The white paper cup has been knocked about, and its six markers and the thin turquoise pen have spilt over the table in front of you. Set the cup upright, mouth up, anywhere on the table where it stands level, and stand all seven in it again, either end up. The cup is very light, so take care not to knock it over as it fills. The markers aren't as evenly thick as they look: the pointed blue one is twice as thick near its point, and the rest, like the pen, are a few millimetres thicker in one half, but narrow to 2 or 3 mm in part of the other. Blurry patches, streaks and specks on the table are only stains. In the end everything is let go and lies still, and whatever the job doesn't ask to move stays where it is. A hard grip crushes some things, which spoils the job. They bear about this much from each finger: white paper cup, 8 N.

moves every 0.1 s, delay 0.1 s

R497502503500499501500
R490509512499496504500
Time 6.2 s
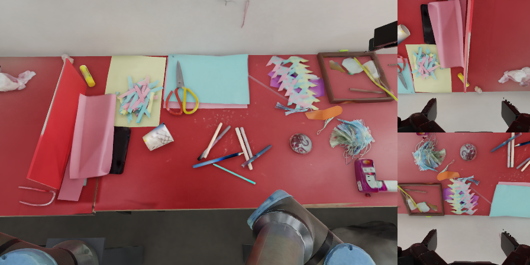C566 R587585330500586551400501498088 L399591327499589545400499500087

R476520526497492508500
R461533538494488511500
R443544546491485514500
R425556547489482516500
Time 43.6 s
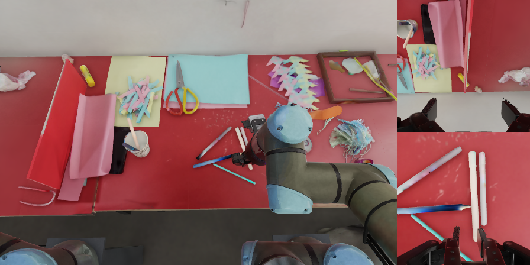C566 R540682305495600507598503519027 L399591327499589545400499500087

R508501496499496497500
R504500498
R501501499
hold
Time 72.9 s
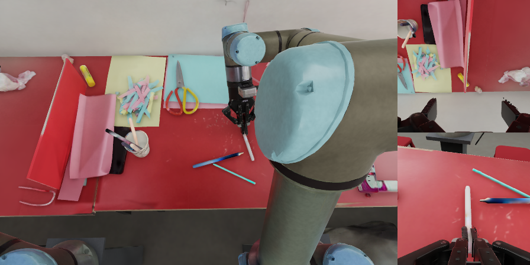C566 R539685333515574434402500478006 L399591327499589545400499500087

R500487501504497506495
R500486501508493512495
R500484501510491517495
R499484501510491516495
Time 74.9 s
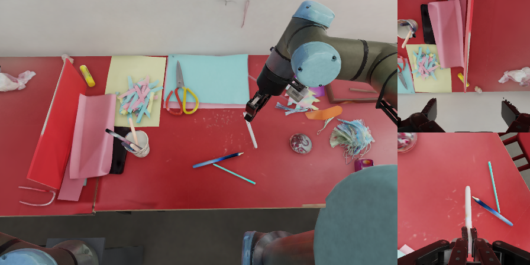C566 R538663334471591472438460433006 L399591327499589545400499500087

R494499501502499502495
R478499503507495506495
R453497506514489512495
R430493505521483518495
R413486500527478522495
R404477491531474525495
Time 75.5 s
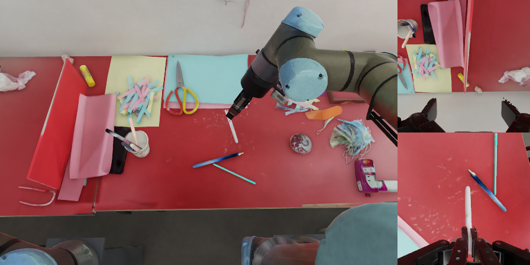C566 R521662335459590484455465418006 L399591327499589545400499500087

R400468480533471526495
R405462468532471527495
R415459458530472526495
R431460454527475523495
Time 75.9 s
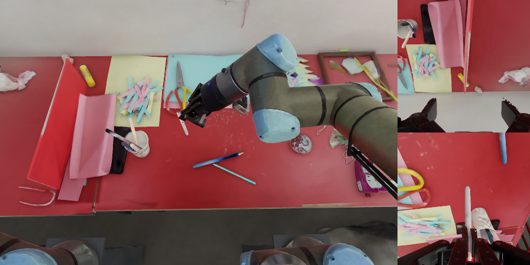C566 R486650328434575499495495400006 L399591327499589545400499500087

R449466459521480518495
R469478471513488511495
R487490487506495505495
R497498496
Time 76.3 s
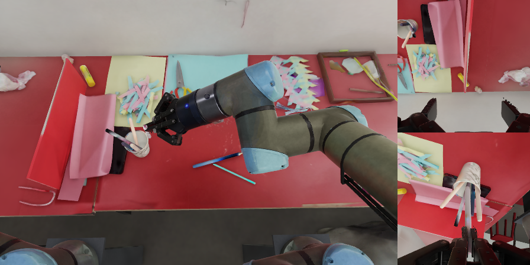C566 R469640315420560499516520403006 L399591327499589545400499500087

hold
hold
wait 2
R495503499501497499495
R489506498502495497495
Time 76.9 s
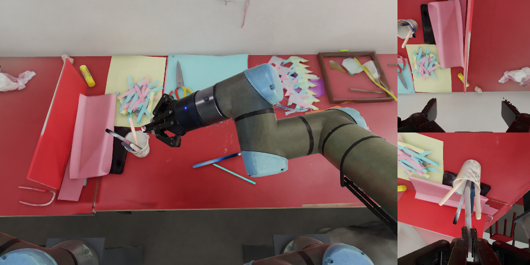C566 R468639314420560499517521404006 L399591327499589545400499500087

R485508496502493496495
R489506497501496497495
R492508498501496498495
R492511498502497498495
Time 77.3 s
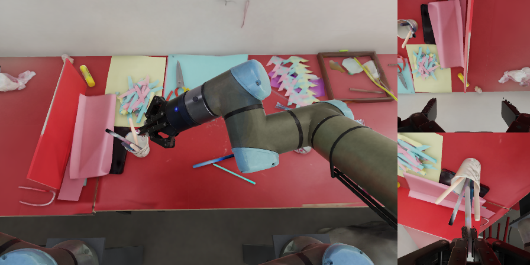C566 R464642313422563496523522405006 L399591327499589545400499500087

R491512498502496498495
R493513498501497499495
R496514499
R497512499
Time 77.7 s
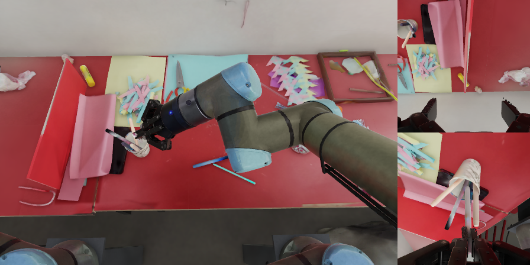C566 R462646313424564494527524407006 L399591327499589545400499500087

R498512499
R499514499
R500518499
R500518499
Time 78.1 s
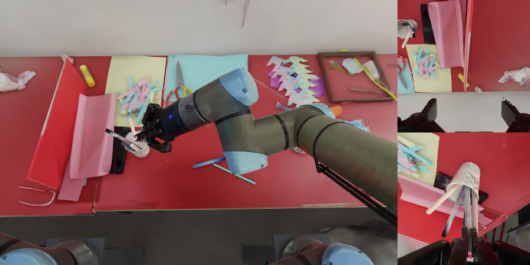C566 R461650312423564493528524407006 L399591327499589545400499500087

R500517500
R500517500
R500514500
R500511500
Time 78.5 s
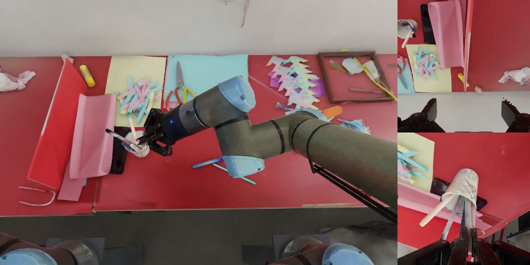C566 R461656312423564493528524407006 L399591327499589545400499500087

R500509500
R500506500500500499521
R500503500500500499521
R500501500500500499521
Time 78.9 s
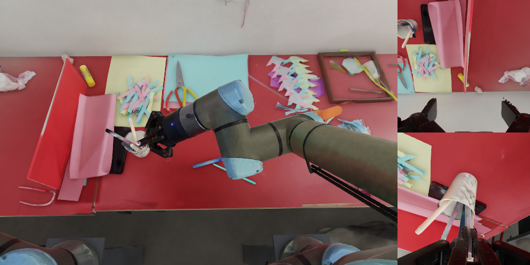C566 R461659313424564493528524407012 L399591327499589545400499500087

R499500499500500500509
hold
hold
hold
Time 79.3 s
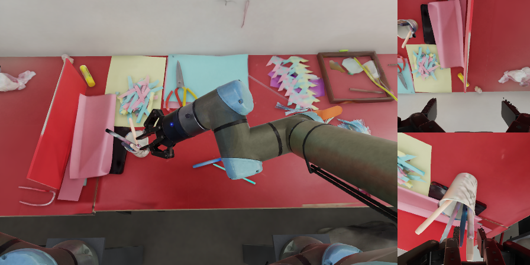C566 R461659312424565494528524407027 L399591327499589545400499500087

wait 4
R503495500
R506490501
R509485502
R509484503
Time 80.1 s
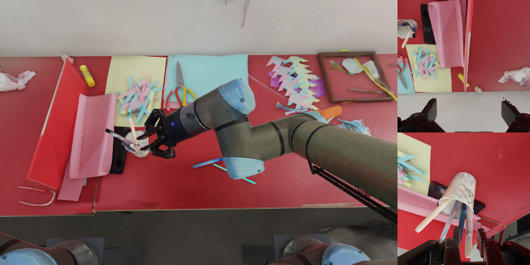C566 R462657312424565493528523407027 L399591327499589545400499500087

R506488502
R503490502499500496500
R501491501497501492500
R500488501496501489500
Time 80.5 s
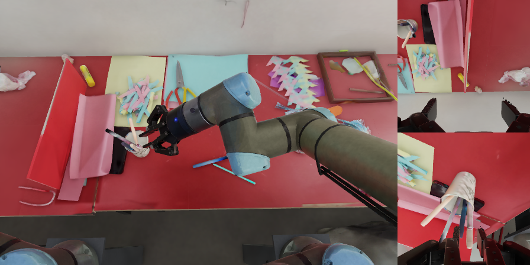C566 R464654312426567493529521407027 L399591327499589545400499500087

R500489500496502489500
R500492501498501493500
R500496501500501497500
hold
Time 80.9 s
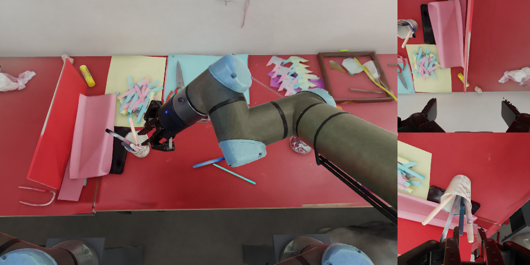C566 R464651312434575491529514405027 L399591327499589545400499500087

hold
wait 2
R501502499500500499500
R503509497498500495500
R507520494497501490500
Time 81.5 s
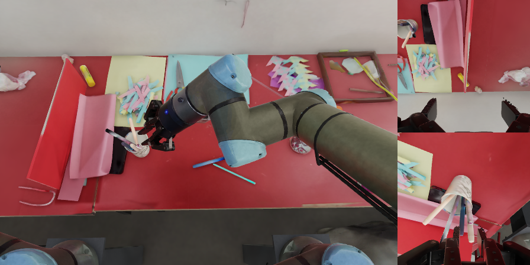C566 R465651312435575491529514405027 L399591327499589545400499500087

R511530491495502484500
R516538488495503479500
R521543486495503475500
R527544485496503472500
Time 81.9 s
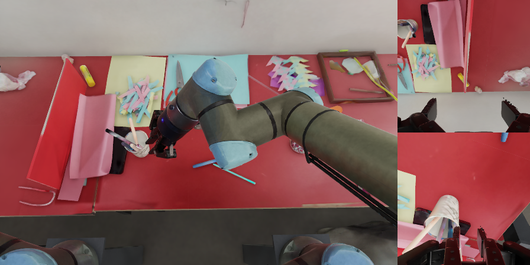C566 R470664308455588488528501404027 L399591327499589545400499500087

R532543485498502469500
R536539486500502467500
R539533489502501466500
R540526493505501467500
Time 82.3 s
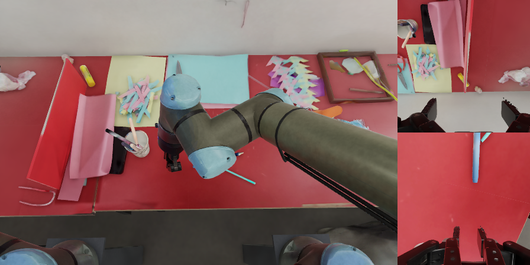C566 R481677304488598487524491403027 L399591327499589545400499500087

R539518497507499468500
R536511500510498470500
R531504504511497472500
R525499507511496475500
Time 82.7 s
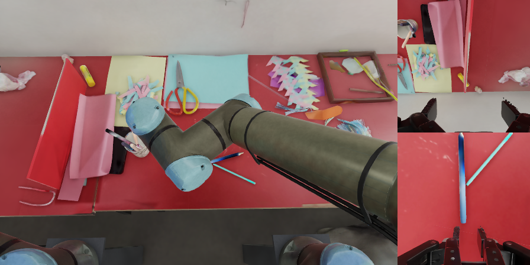C566 R496683303531595499521492403027 L399591327499589545400499500087

R519495508511496479500
R514494508510496484500
R509494506508497488500
R505496505505498493500
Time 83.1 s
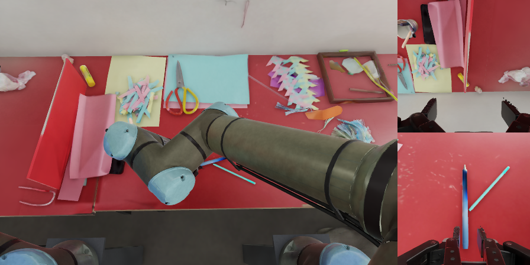C566 R502681305550586511525498403027 L399591327499589545400499500087

R501498502502499497500
hold
hold
hold
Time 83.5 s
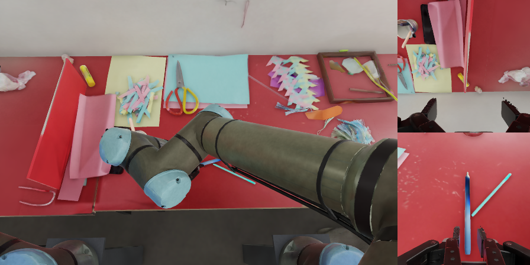C566 R503680306554583515526500403027 L399591327499589545400499500087

hold
R500506500
R500512500
R500517500
R500516500
R500512500
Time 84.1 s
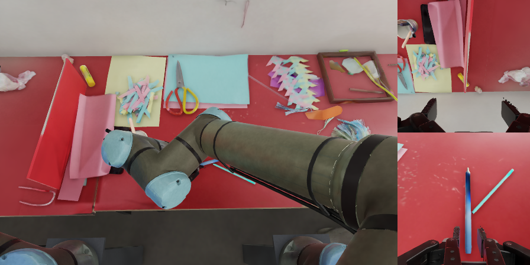C566 R502684306554583515526500403027 L399591327499589545400499500087

R500510500
R500507500
R501505500
R501502499500500500474
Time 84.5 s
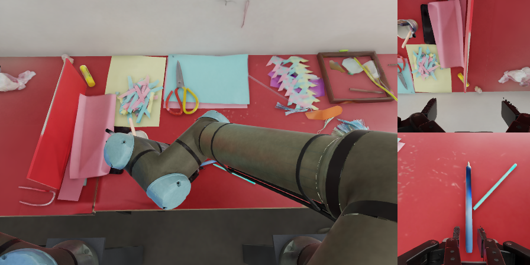C566 R502688306554583515526500403027 L399591327499589545400499500087

R501501499500500500474
R500501500500500500475
R500500500500500500491
R500500500500500500493
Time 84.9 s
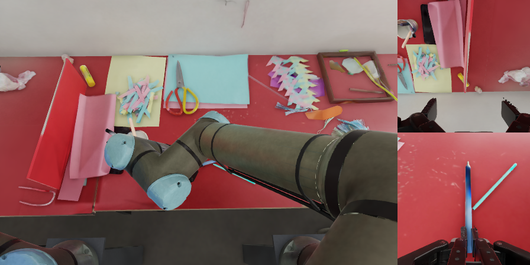C566 R503688306554583515526500403008 L399591327499589545400499500087

R500500500500500500493
R500500500500500500493
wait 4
R500494500
R500488500
R500483500
R500487500
R500487500497500502493
